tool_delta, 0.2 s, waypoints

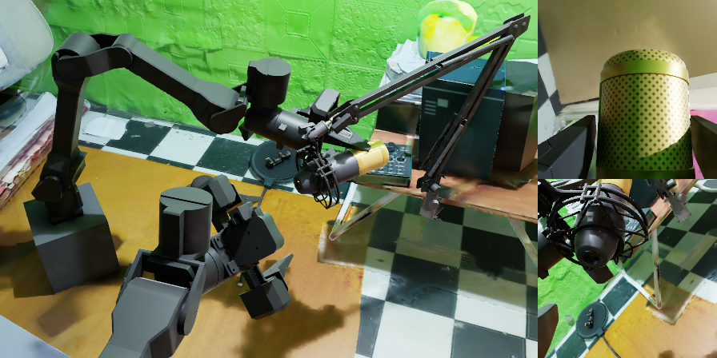R 2 548 540, 58 31 75, 47 63 -62, 85. L 145 545 698, 89 15 -43, 7 -98 -19, 45. Camera 927, 0 64 76, 100 0 0

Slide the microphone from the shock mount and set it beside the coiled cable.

R500500500500500500501 L507502504500500500455
